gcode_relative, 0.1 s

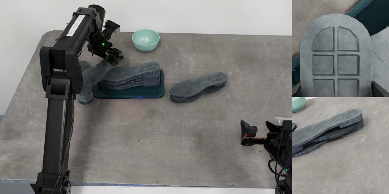R 235 -255 116, 93 26 -26, 19 -94 -29, 88. L 541 213 106, 31 -23 -92, -63 -77 -2, 52. Camera -318 63 822, 68 1 -73, 2 -100 0

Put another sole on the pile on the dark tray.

T2 G91 G1 X-1.9 Y-10.2 Z2.3 A-0.2 B-1.0 C-4.1 S12.4
